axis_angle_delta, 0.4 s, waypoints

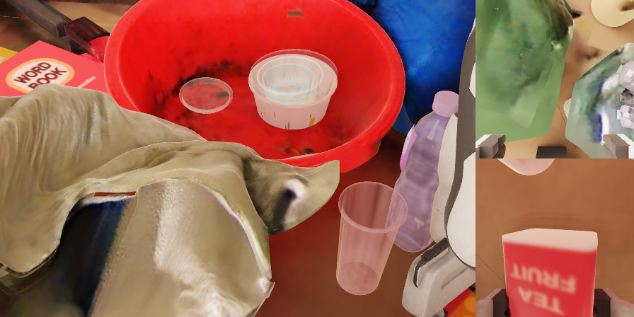R 164 -585 61, -16 17 -97, -32 -94 -12, 57. L 337 454 464, 4 -2 -100, 2 -100 3, 78. Camera 153 -4 781, 38 -63 -68, -85 -53 1

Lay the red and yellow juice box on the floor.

right position: 0.3 -0.6 -1.9; rotation: -0.61 0.37 -0.70 1.3; gripper: 5.4
left gripper: 7.8
